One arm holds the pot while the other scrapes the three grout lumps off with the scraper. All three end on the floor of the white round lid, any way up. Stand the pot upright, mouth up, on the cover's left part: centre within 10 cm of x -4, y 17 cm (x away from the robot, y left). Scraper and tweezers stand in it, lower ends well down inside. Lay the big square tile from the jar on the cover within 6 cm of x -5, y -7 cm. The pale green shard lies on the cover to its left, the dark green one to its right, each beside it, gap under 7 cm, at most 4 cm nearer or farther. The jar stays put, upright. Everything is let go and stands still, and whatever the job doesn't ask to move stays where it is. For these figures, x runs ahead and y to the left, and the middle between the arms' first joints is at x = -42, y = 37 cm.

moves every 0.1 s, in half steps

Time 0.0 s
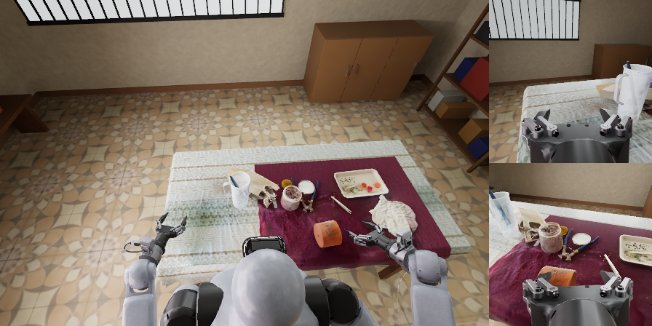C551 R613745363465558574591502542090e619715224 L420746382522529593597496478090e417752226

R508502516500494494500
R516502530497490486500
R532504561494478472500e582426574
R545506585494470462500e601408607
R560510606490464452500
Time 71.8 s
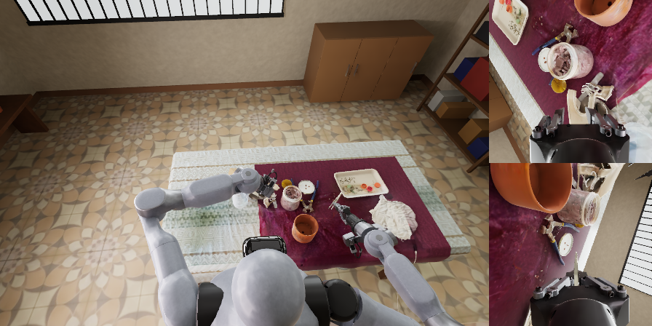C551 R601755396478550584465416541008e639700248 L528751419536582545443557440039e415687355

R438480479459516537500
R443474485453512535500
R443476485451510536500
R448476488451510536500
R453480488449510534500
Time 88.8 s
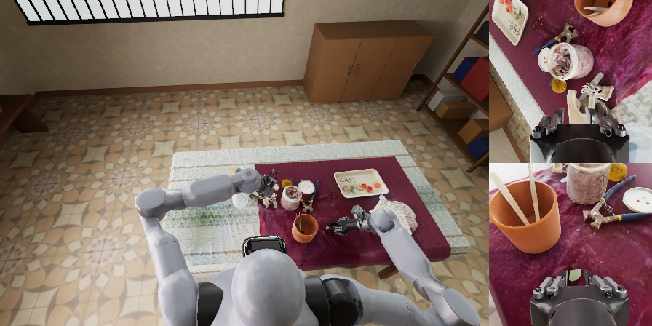C551 R602792382452583529553501585031e644709273 L528751419535582545443557440039e415686355

hold
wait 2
R500490500
R503478501
R516464520502504499500
R528458534501508497500
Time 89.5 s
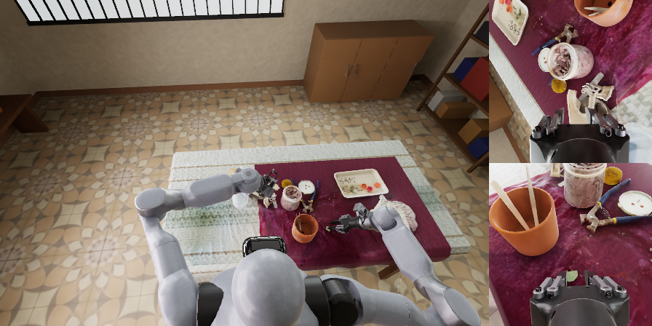C551 R604787384453583530555501584031e645707275 L528751419535582545443557440039e415686355

R552460564499512498500
R571466584500514500500
R592478595501516497500
R596484596499518498500
R601492592498518494500
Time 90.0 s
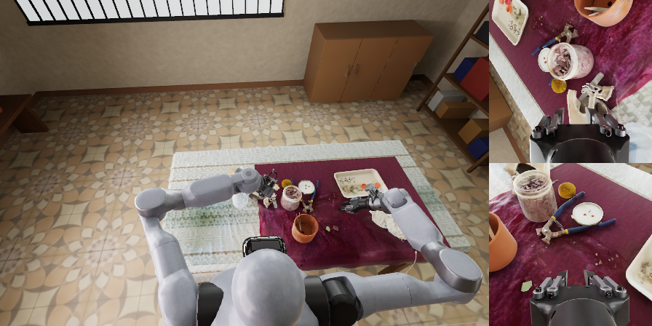C551 R620778407455582537565501576031e645686296 L528751419535582545443557440039e415686355

R604498589496518495500
R609508583497518497500
R612512581499516496500e465508605
R611520567499514496505
R607520562500514496505
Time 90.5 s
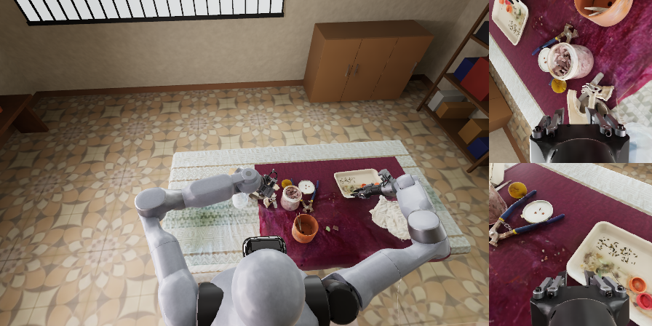C551 R642779425460582540573502568032e637680322 L528751419535582545443557440039e415686355

R583518543500512496500
R560514528499508498500
R530506512
R515502505
hold
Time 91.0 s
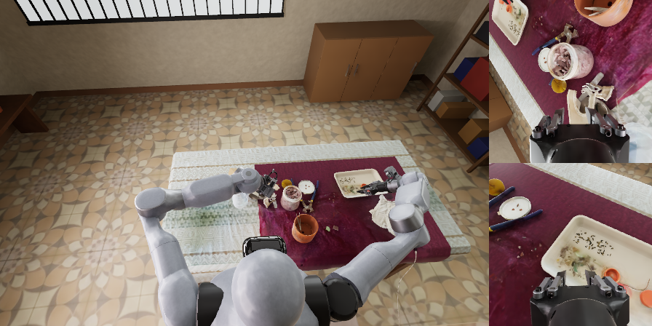C551 R654782432464583542577501564035e631688333 L528751419535582545443557440039e415686355

hold
hold
R497510503500504500492
R494518507500506500492
R486530514500510500491
R484540519500514500495
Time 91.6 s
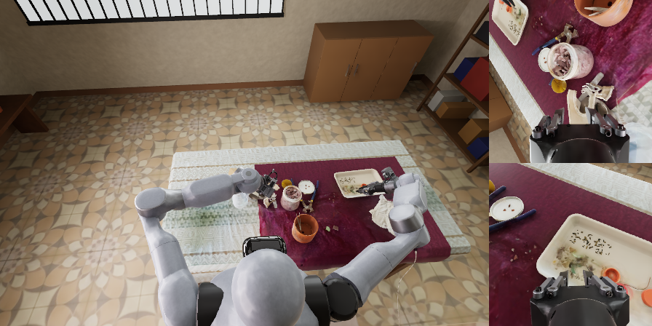C551 R653786434467583545581500559026e631689333 L528751419535582545443557440039e415686355

R480540514498510501500
R483534511498506501500
R491522510
R495516504
R499506503
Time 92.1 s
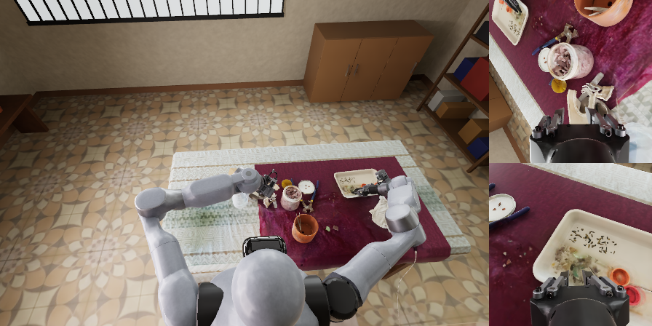C551 R651792436469583546583501556025e630691334 L528751419535582545443557440039e415686355

hold
hold
hold
R498500501500500500484
R498500501500500500484
R498500501500500500489
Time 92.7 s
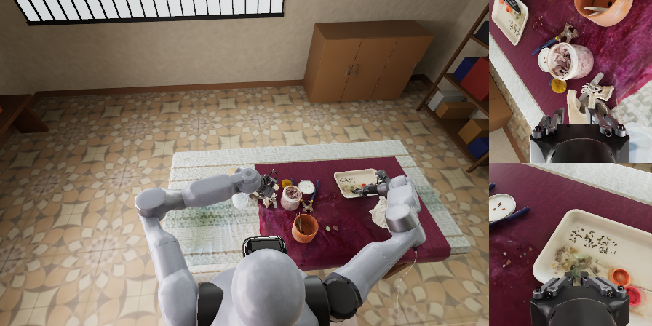C551 R651792436469583546583501556012e630691334 L528751419535582545443557440039e415686355

hold
R500482500
R500466500
R504450500502500499505
R503446497
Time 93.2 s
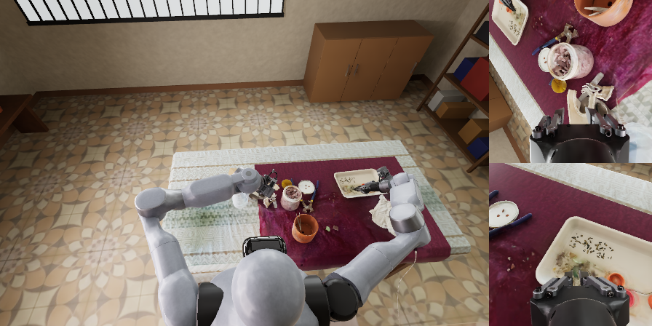C551 R651785437469583546583500556012e631687333 L528751419535582545443557440039e415686355

R499466498
R497488499
R500502496
R503502497
R503502497
R503502497
hold
R494498483500498500500
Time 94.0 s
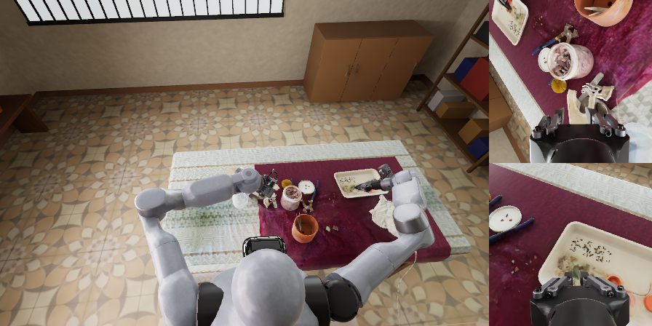C551 R650782436469583546583500556012e633684329 L528751419535582545443557440039e415686355

R486496469500496500500
R466490440501492502500
R450486419499488503500
R436486400500484504500
R428486395501482504500
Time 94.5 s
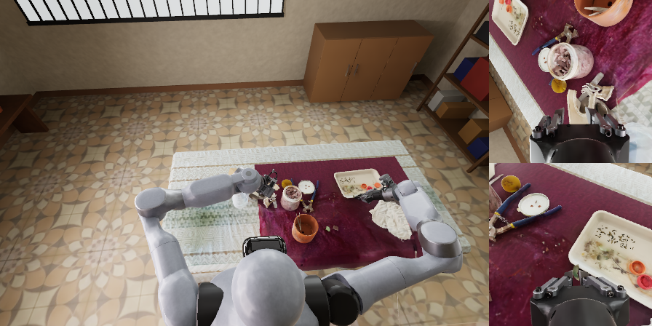C551 R643781416466584542577500563012e641682308 L528751419535582545443557440039e415686355

R426494391501484504500
R423500394503484503500
R422504401504482505500
R424500413507484508500e484628386
R448506436508488503500e483564423
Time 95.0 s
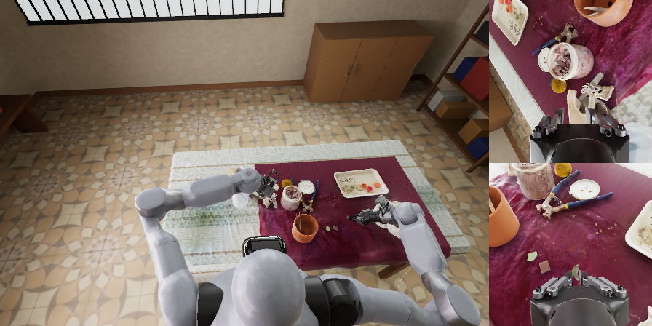C551 R628784389459583537568501573012e645708275 L528751419535582545443557440039e415686355

R466528444503492501500
R480536469
R491536488
R496524500
R498514501
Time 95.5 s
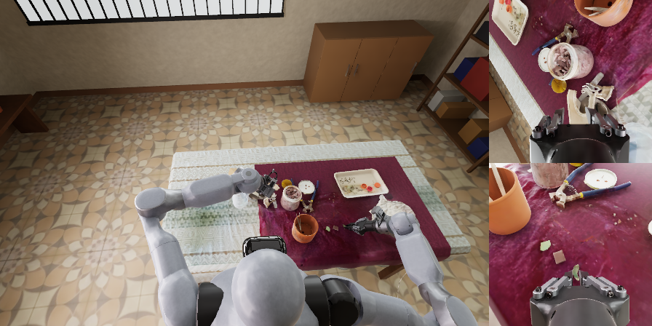C551 R624792383458583536566501575012e643712269 L528751419535582545443557440039e415686355

R499502503502500499514
R501498502502500499510
R501498502500500500507e503490503
Re504490505
R501498504
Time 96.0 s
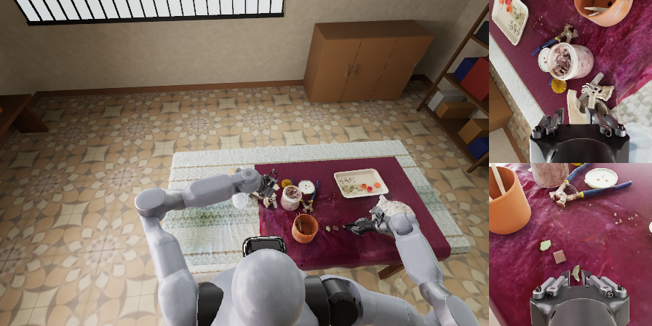C551 R624792383457583536566501575022e643711269 L528751419535582545443557440039e415686355

R501498504
hold
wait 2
R500482500500498500508
R500466500499498498508
R502430510498500494540
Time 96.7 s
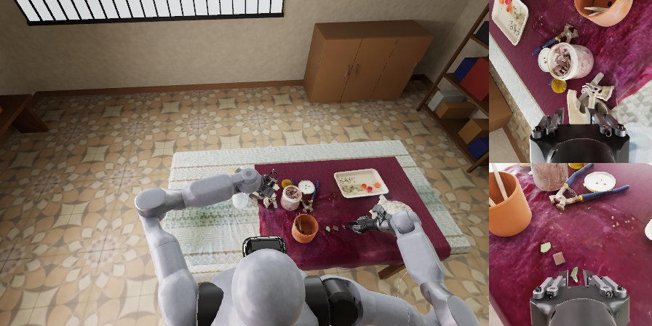C551 R625789383458583536566501575028e643711269 L528751419535582545443557440039e415686355

R499404515495500493540
R498406522497498493532
R498430518498500494513e509462522
R499468509e507472512
R501490502
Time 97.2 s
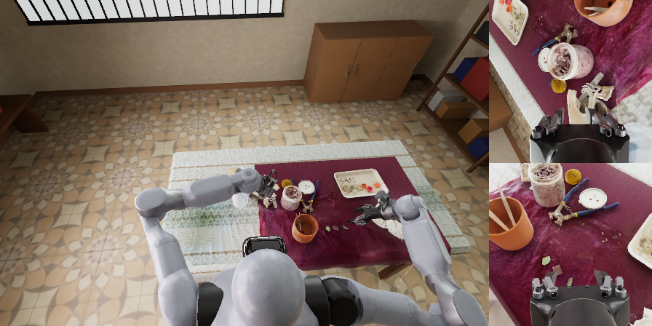C551 R625771387462586533566500575069e645705273 L528751419535582545443557440039e415686355

hold
hold
hold
hold
hold
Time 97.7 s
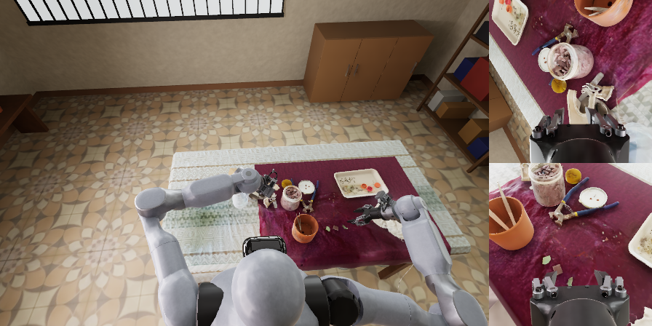C551 R625771386462586533566500575069e645705273 L528751419535582545443557440039e415686355

hold
hold
hold
hold
hold
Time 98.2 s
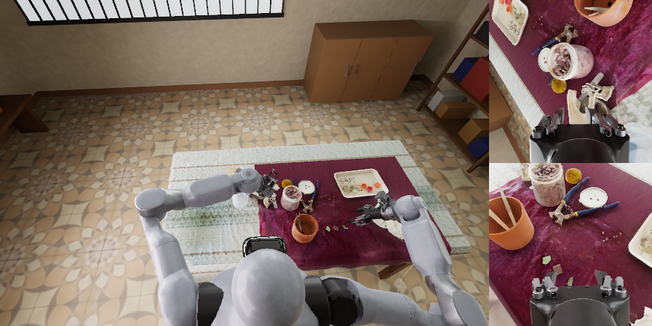C551 R625771386462586533566500575069e645705273 L528751419535582545443557440039e415686355

hold
hold
hold
hold
hold
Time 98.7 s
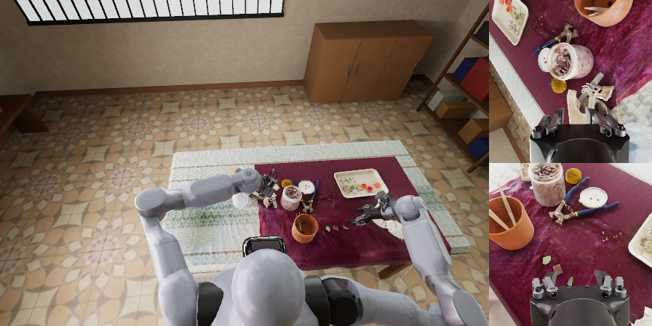C551 R625771386462586533566500575069e645705273 L528751419535582545443557440039e415686355

done
